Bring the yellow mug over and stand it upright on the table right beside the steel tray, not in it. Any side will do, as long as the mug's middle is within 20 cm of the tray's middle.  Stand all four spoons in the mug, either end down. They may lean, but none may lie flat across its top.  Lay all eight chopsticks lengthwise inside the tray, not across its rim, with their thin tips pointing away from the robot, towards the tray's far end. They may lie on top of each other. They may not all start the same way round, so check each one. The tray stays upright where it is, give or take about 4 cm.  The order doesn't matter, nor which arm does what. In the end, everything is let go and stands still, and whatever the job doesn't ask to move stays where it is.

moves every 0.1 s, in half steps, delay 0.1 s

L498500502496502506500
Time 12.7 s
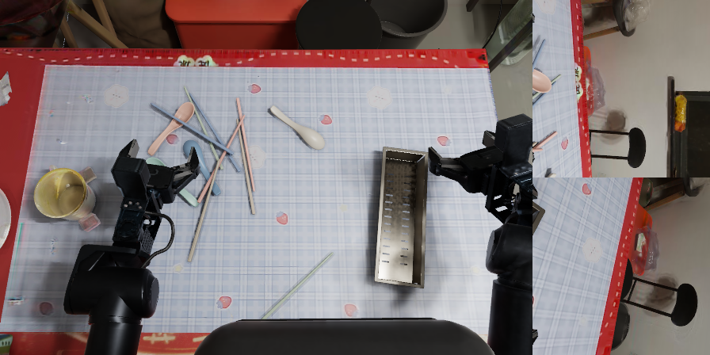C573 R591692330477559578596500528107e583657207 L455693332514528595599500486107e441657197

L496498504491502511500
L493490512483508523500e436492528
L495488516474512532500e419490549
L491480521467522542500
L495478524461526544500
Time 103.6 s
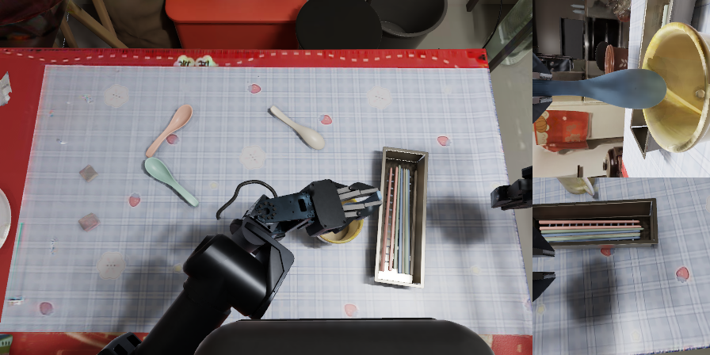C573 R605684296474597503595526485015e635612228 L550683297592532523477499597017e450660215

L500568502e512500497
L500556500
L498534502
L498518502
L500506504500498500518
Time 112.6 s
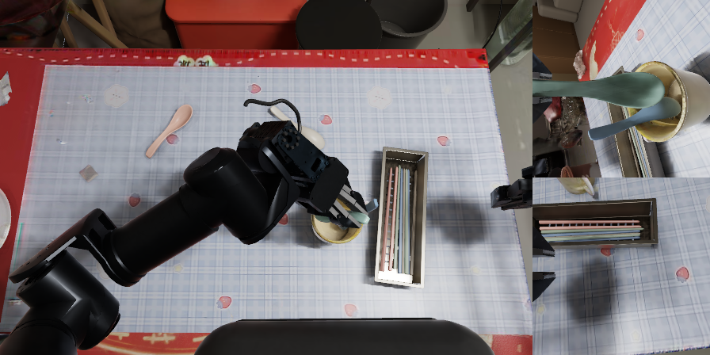C573 R605684296474597503595526485015e635612228 L542674286568561459552498585017e439648253

L521558489492498494490
L505562490
L498556494e513512479
L500550492e515512479
L502538494
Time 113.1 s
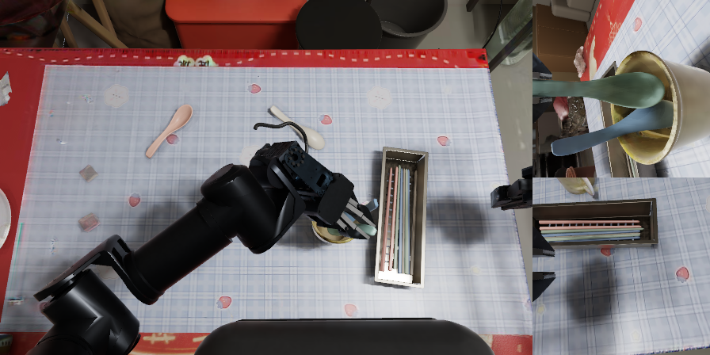C573 R605684296474597503595526485015e635612228 L547688283571556457552500585017e445652247

L500536496
L500532496
L500530496
L500522496
L500514496
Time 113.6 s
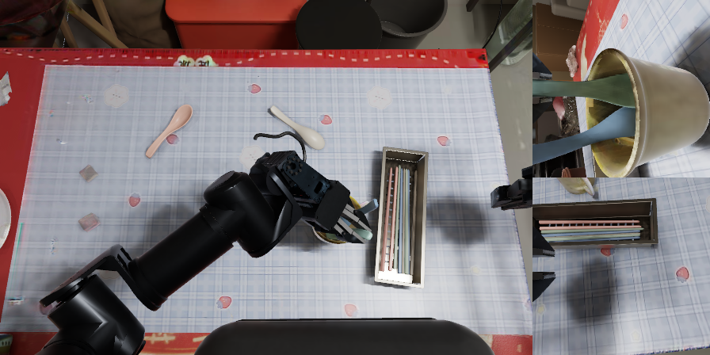C573 R605684296474597503595526485015e635612228 L547695283571556458551500586017e447653246

L502508496500500500518
L502504496500500500518
L500502496498500500516
L500502498498500500505
hold
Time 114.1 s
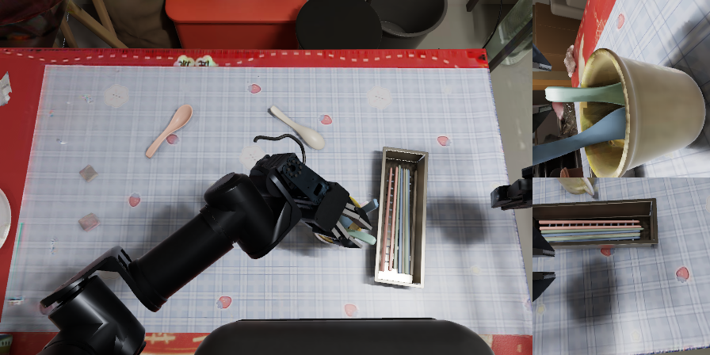C573 R605684296474597503595526485015e635612228 L547696283571556458551500586034e447653245

hold
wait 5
L496492504
L492484505
L479464513
L469450520
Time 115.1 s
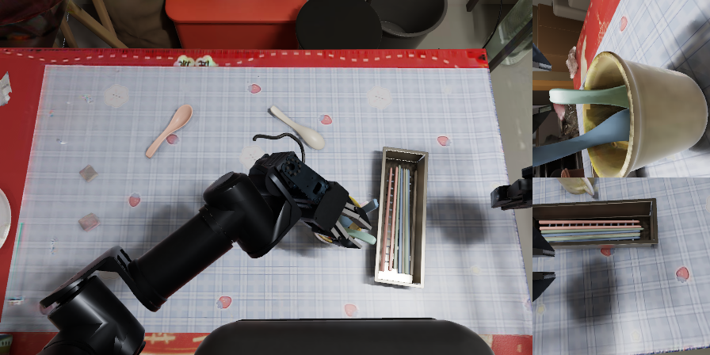C573 R605684296474597503595526485015e635612228 L546694283571555457552501586034e446653245

L450450535506492506500
L433456542509484513500
L409478553513472519500
L394498558514464525500e440500468
L382518561512456527500e443500456
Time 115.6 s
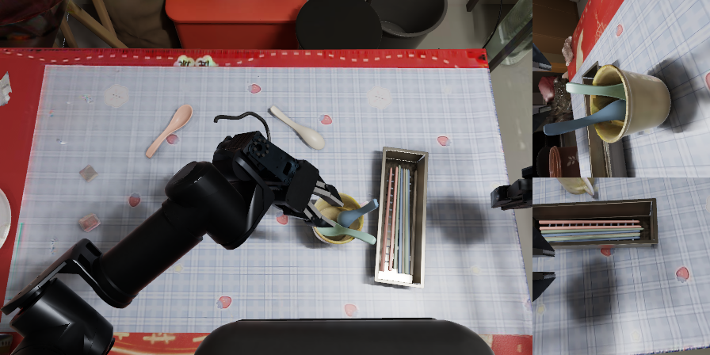C573 R605684296474597503595526485015e635612228 L529686293570565471538501592034e435651244

L380522561513450525500
L374530560506450526500
L376530559500454526500
L378534563496454526500
L378536563494454526500
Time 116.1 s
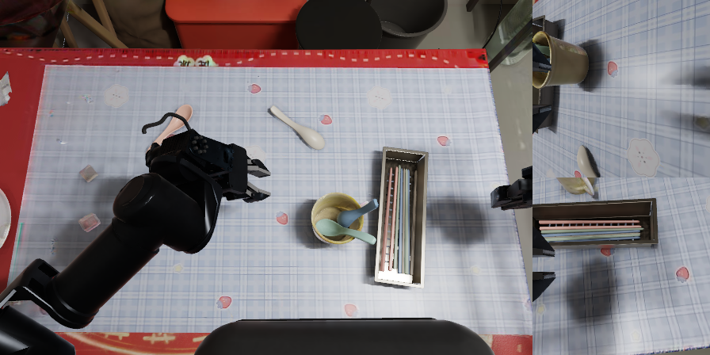C573 R605684296474597503595526485015e635612228 L499693308557582502497500600034e424650237

L376540565492454526500
L374538566492454526500
L376540567488454527500
L376542565484454529500
L382542565480454531500
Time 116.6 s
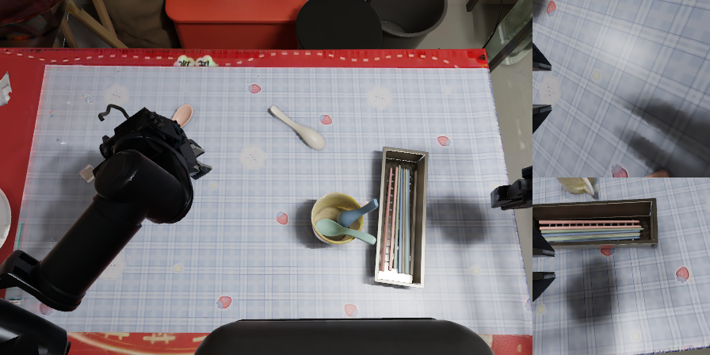C573 R605684296474597503595526485015e635612228 L464705325530595512452504588034e424646245

L384546563476456535500
L398538558480462533500
L413530553484466531500
L440520536489476521500
L462510524493486514500
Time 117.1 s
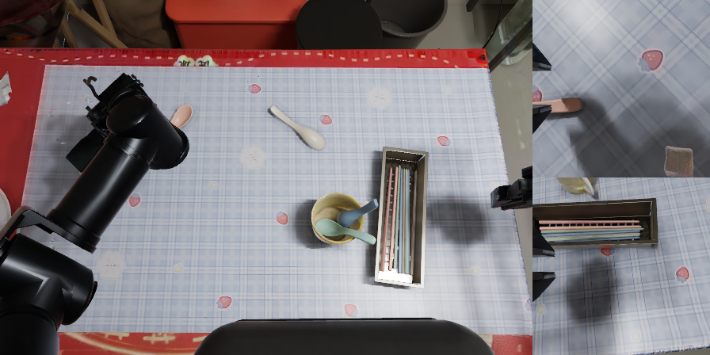C573 R605684296474597503595526485015e635612228 L442715336505600502427502569034e432640261

L481502513498494506500
L496498506
L500498504
hold
hold
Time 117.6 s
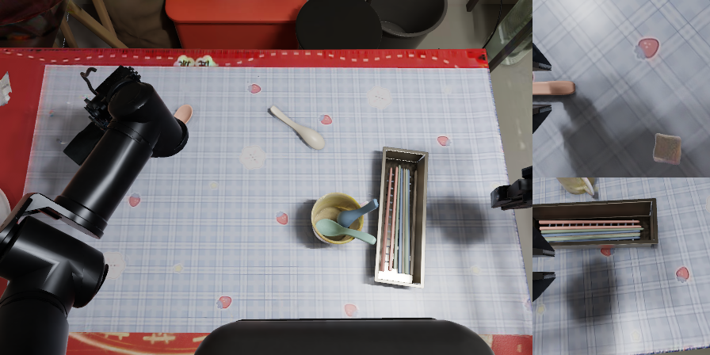C573 R605684296474597503595526485015e635612228 L438716338501600499424501565034e436637265

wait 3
L500510500
L500518500
L500532498
L500540498
L500538498
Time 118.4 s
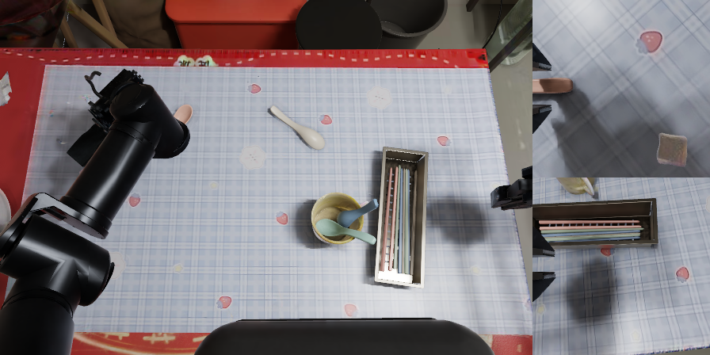C573 R605684296474597503595526485015e635612228 L438722339500600500425500566034e439637266

L500532498
L500520500
L500512498
L500506502500498500467
L500502500500500500467
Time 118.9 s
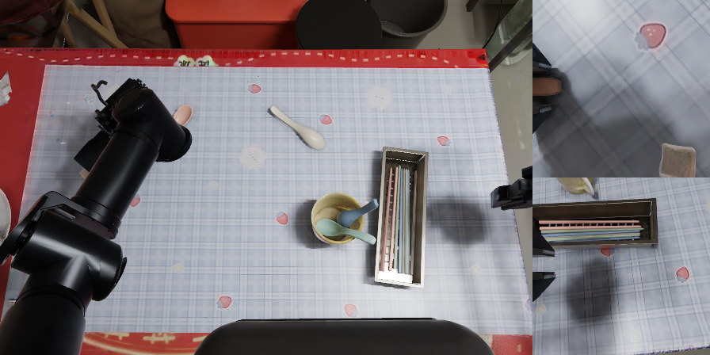C573 R605684296474597503595526485015e635612228 L438727338500600500424500566023e442637267

L502500500500500500478
L500498500500500500484
L498500500500500500484
L498500500500500500484
L498486500
L498472500
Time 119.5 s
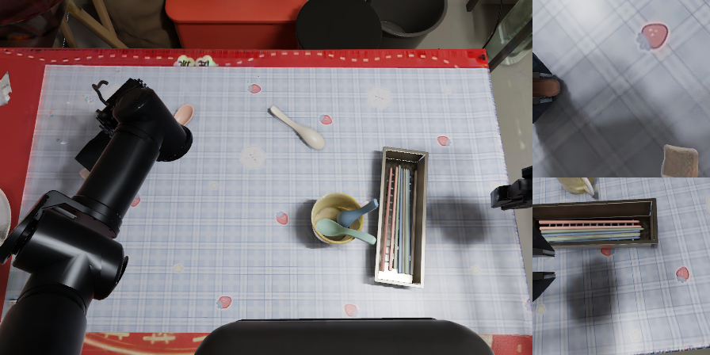C573 R605684296474597503595526485015e635612228 L439726338500600499424501565017e441637267

L498446502e458498491
L498428500e450494493
L496436506
L500456506
L500480502
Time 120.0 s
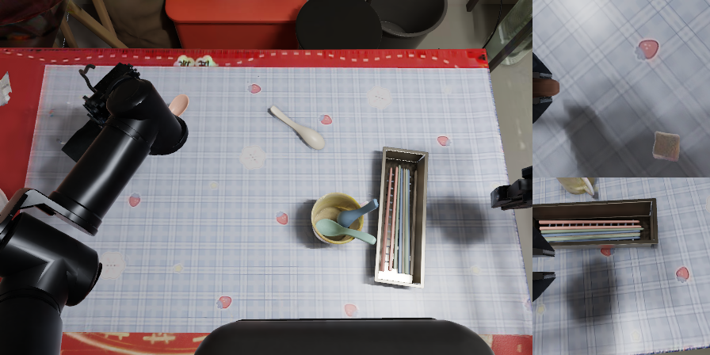C573 R605684296474597503595526485015e635612228 L439713338500600499424501565017e434636266

L500492504
hold
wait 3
L506494498504504498490
L510488497508508498490
L527476490518520495490
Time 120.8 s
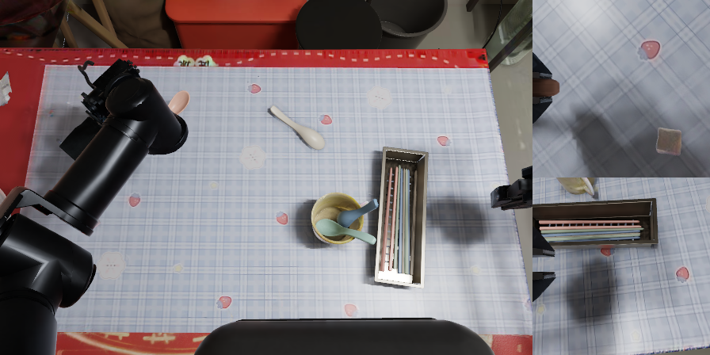C573 R605684296474597503595526485015e635612228 L440710339501600503426499568017e430637262

L539464484526532494490
L553452477536542494490
L562446474544548497490
L568442470546548501490
L568442468546548503490
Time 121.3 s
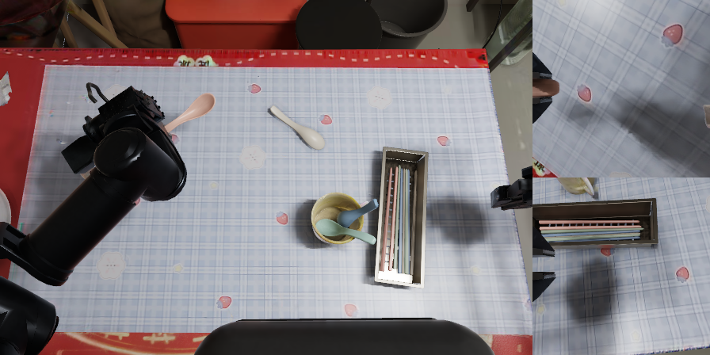C573 R605684296474597503595526485015e635612228 L453697335509593534455473585017e418643246

L572440470548548507490e467514420
L566442470547544511490e470508428
L572450466545544517490
L574456464545544523490
L585464461540546529490
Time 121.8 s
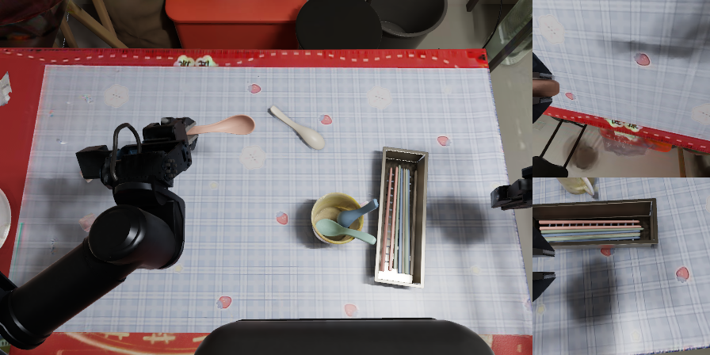C573 R605684296474597503595526485015e635612228 L469683331518575564491437577017e410644232

L584468463538544534490
L586468465538542538490
L588468467538540538490
L588470467540536541490e522514507
L586470469539534542490e530518508
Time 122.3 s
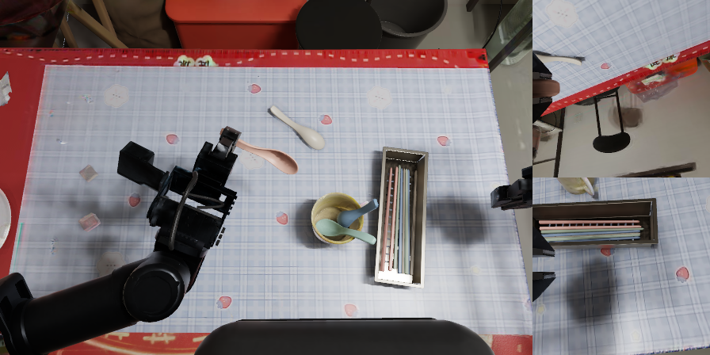C573 R605684296474597503595526485015e635612228 L492671323523551583544419538017e410643234

L586478467535530544490
L584476471537528546490
L588484469533526550490
L588490469529524554490
L592496472525524556490
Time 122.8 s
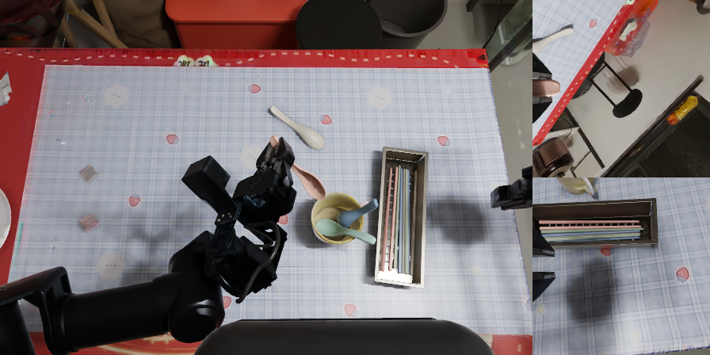C573 R605684296474597503595526485015e635612228 L513666315525536590582442500017e420647240

L592502472520524559490
L590504471518524559490e564508542
L588504473521522555490e568508534
L569520480515516543490
L555534485512514535490
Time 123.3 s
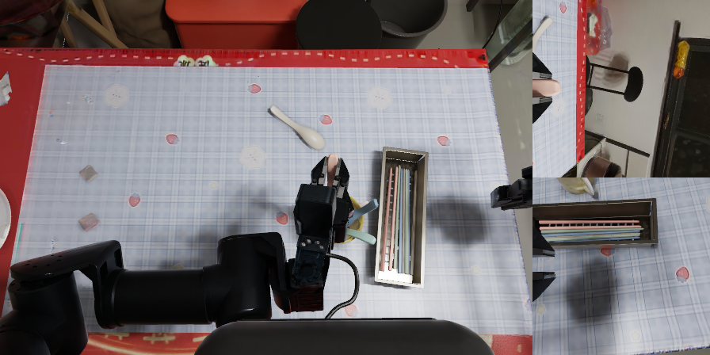C573 R605684296474597503595526485015e635612228 L532669308525533591597486478017e432649248

L526554496507508522490
L510566501501504510490e518518473
L498570502e508522462
L494570500
L494554504
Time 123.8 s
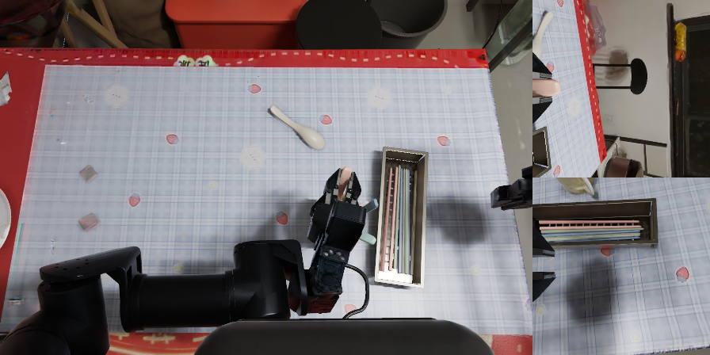C573 R605684296474597503595526485015e635612228 L537684308526533591596500473017e439651247

L494546502
L498536500
L500532498
L500520498
L500514498
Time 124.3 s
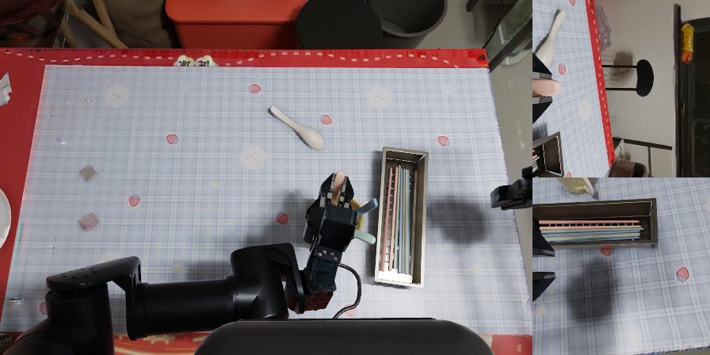C573 R605684296474597503595526485015e635612228 L536692308525533591596501473017e440653244

L500506498500500500518
L500504498500500500518
L500502498500500498516
L500502498500500500505
hold
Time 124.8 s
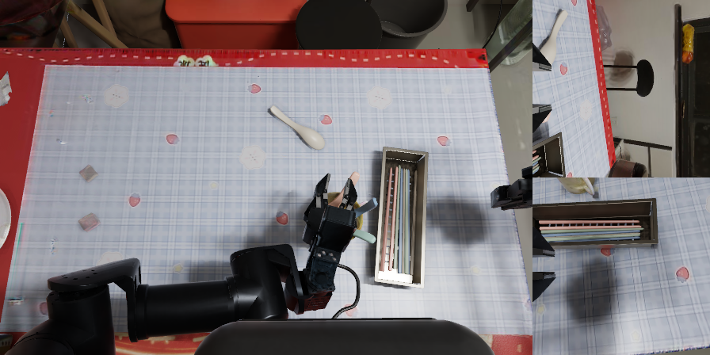C573 R605684296474597503595526485015e635612228 L536693308525532591596500473034e440653244

hold
hold
hold
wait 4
R490500507506498500523 L498494494
R479498515514494501523 L497488488
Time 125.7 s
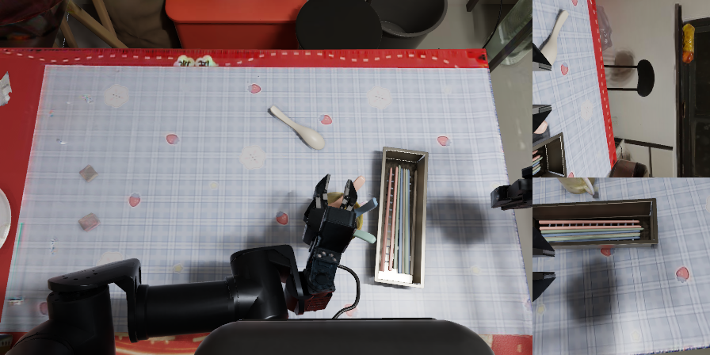C573 R605684297475597505596526486022e635613227 L536692308525533591596501473034e439653243

R448494529528486502516 L493472476
R427494542538482500500e497518476 L488460465
R403492550548476499500e490532473 L475450456500502502500
R394492556554472495500 L461448452500506506500
R382498557550470495500 L435450456499510512500
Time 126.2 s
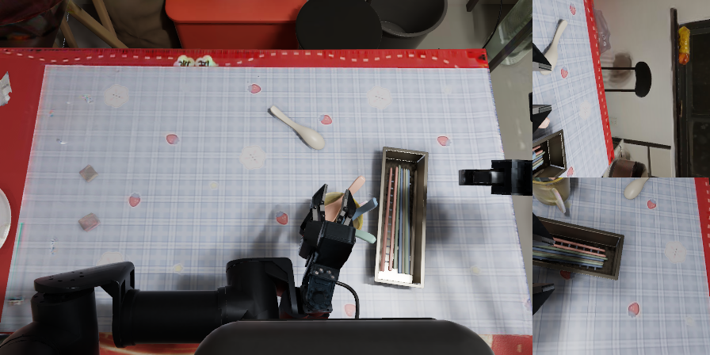C573 R588682310475590536597522512037e632619225 L531683299525534591596503472034e430650242

R382506557543470493500 L414452461499512518500e401466482
R380516559535470490500 L392460467499516524500e383450475
R380522565529470488500 L380464467496518526500
R380526565525470487500 L374470470498518526500
R382526567525472486500 L376470470500520526500
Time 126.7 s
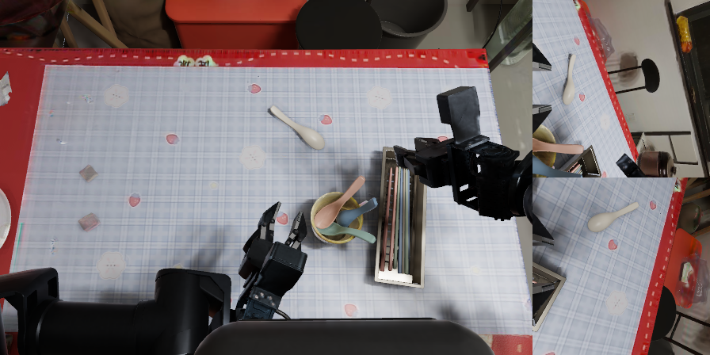C573 R562687326473579555591503541037e620632232 L506674289531542586588521458034e406637238

R384534567519472483500 L386482471500518526500
R384540563515470485500 L397484476501516522500e415400451
R390544563507472484500 L429490482501512514500e444426459
R396554560499472482500e406510588 L451494489501506510500
R398560562495470482500e396498592 L478496495
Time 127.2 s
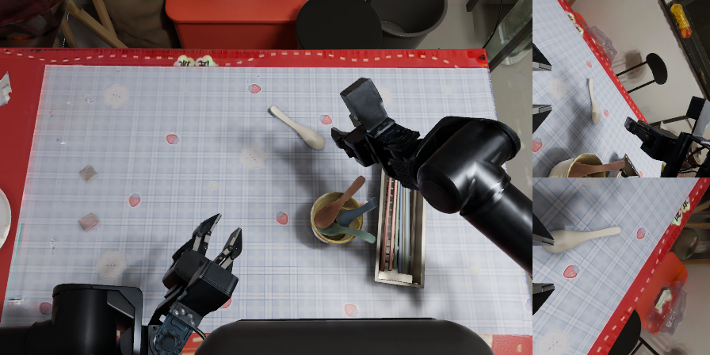C573 R537700341472578556577484561037e602637250 L484672283534547581578535447034e387617231

R398564558491472483500 L492496500
R414556555491474485500
R425546551493476488500
R452532539497484490500
R464518524498490494500
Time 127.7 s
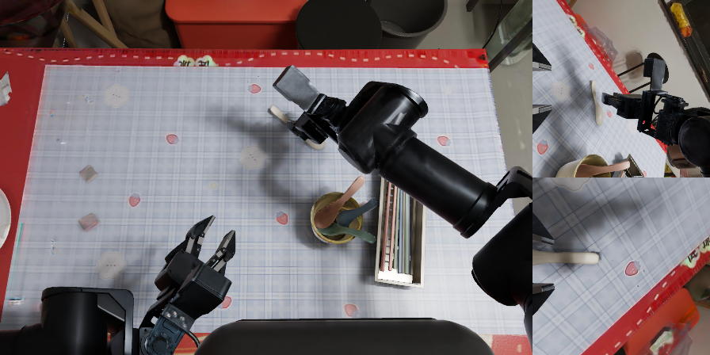C573 R517714352470585544561482577037e580634267 L483671283534547581577535447034e385615229

R483508511
R496502504
hold
hold
R494498504506500494500
R488498505515502489500
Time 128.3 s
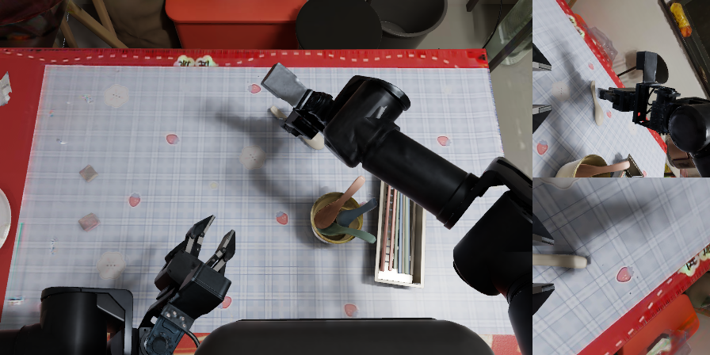C573 R516715355472585545559479578037e573633269 L483671283534547581577535447034e385615229

R476508505519500485500
R470522502519500483500
R478536503511500489500
R484542503
R496540506
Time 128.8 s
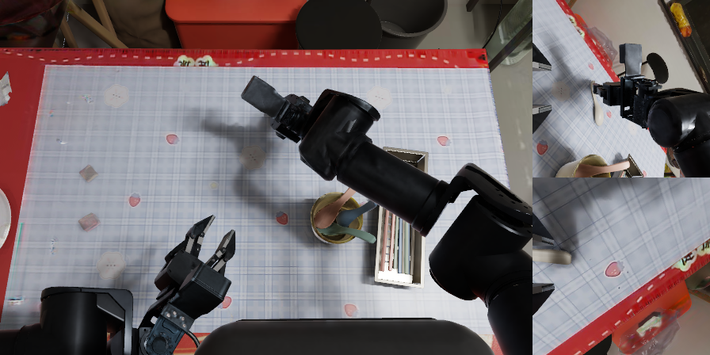C573 R511719357481581555557463574037e565635268 L483671283534547581577535447034e385615229

R498532506
R496518504
R498512504
R498506502500500500462
R498502500500500500462
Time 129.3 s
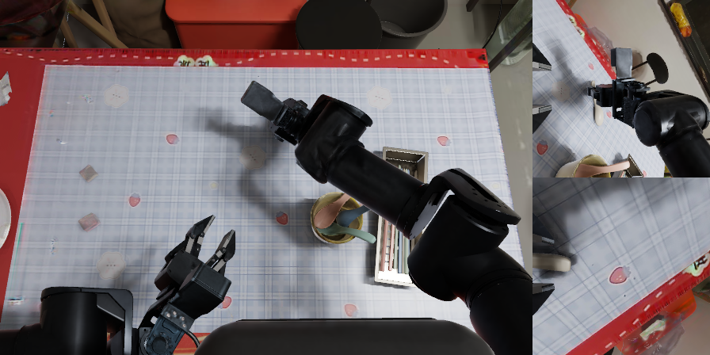C573 R511724358481581555557463574026e559634268 L483671283534547581577535447034e385615229

R500500498500500500474
R500500498500500500493
Re504492508
Re502492508
R504482506
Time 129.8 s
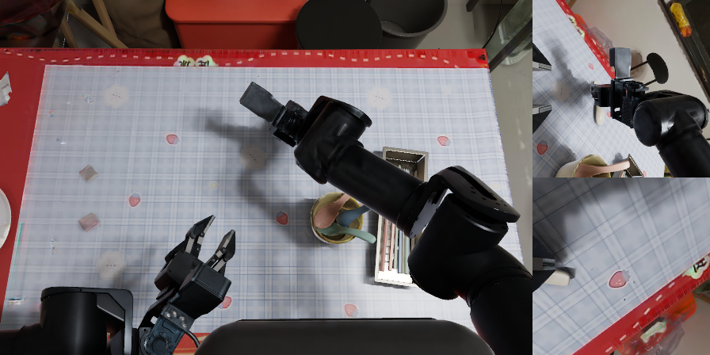C573 R510724358481581555556463574000e561634269 L483671283534547581577535447034e385615229

R502472502
R498446500
R498426500
R496434504
R494454502
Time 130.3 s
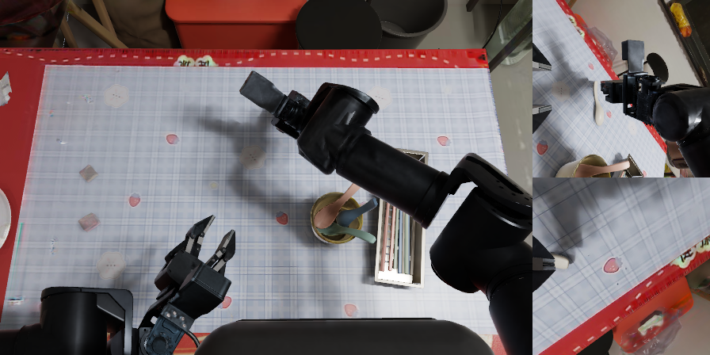C573 R511712359481581555557463574000e567632271 L483671283534547581577535447034e385615229

R496480496
R496494496
R498502494
R496504494
R496504494
R496502494
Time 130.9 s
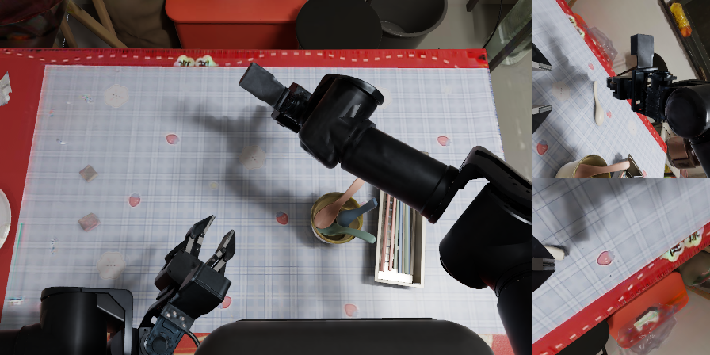C573 R511709359481581555557463574000e569631272 L483671283534547581577535447034e385615229

R498502496
hold
hold
hold
hold
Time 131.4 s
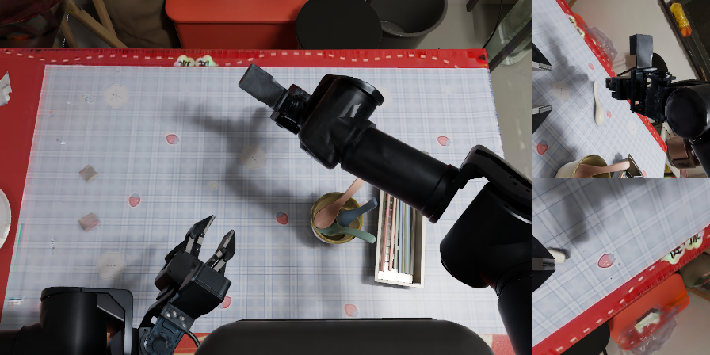C573 R511710358481581555557463574000e570631272 L483671283534547581577535447034e385615229

R502502500498502504537
R504506498496504508537
R512514497491510517529
R518524493484514525510
R526530494482516527500
R524530493482516529500
